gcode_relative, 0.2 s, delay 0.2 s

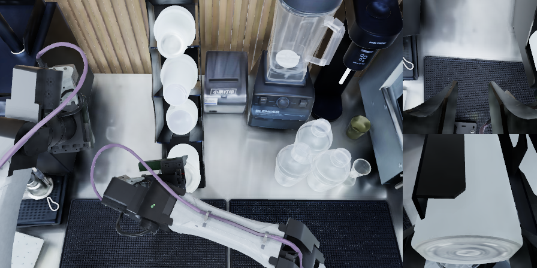R 274 66 180, 70 -5 -71, 71 12 69, 75. L 295 269 327, 57 0 -82, 9 -99 5, 32. Camera -3 4 948, 45 3 -89, 3 -100 -2

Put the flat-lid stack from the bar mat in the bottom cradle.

T1 G91 G1 X1.5 Y0.2 Z-1.7 A0.0 B-0.1 C-0.2 S35.5
T2 G91 G1 X0.0 Y0.0 Z0.0 A0.0 B0.0 C0.0 S32.0
